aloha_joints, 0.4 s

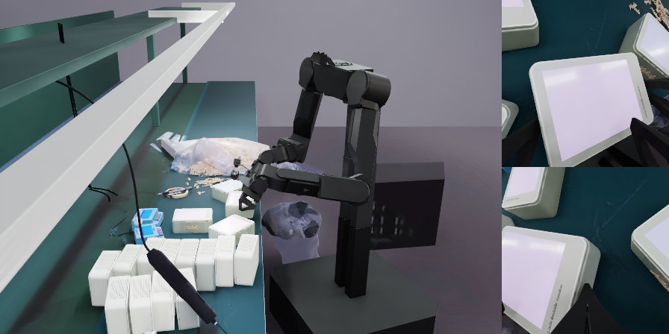R joints -9 9 46 -103 -35 -58 41, 392 -35 63, 65 20 -74, -15 -91 -38, 0. L joints 17 -17 -23 90 47 -13 -71, 422 77 84, 23 -60 -77, -58 -72 38, 91. Camera 984 1690 840, -32 -88 -34, -94 34 0
[0.288, -0.292, -0.398, 1.565, 0.819, -0.220, -1.237, 0.91, -0.161, 0.153, 0.806, -1.798, -0.609, -1.014, 0.716, 0.00]

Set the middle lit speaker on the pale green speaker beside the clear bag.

[0.282, -0.268, -0.421, 1.593, 0.837, -0.224, -1.230, 0.90, -0.173, 0.138, 0.805, -1.820, -0.601, -0.983, 0.722, 0.00]
